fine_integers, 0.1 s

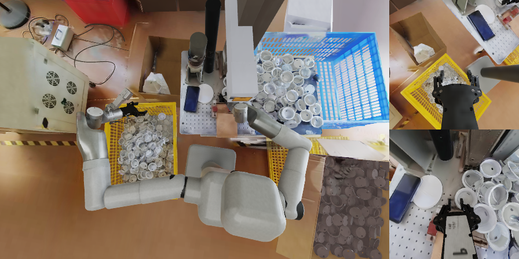R 515 65 41, 61 28 -74, 42 -91 -1, 27. L 333 523 96, 49 -41 -77, -51 -85 13, 69. Camera 155 177 947, 13 3 -99, 18 -98 0
51469,6549,4137,-27285,-5888,-10466,2683,33276,52254,9631,26192,-6580,8773,6941

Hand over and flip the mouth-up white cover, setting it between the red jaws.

51901,6602,3785,-27337,-5911,-10458,2638,33272,52247,9654,26191,-6577,8777,6980
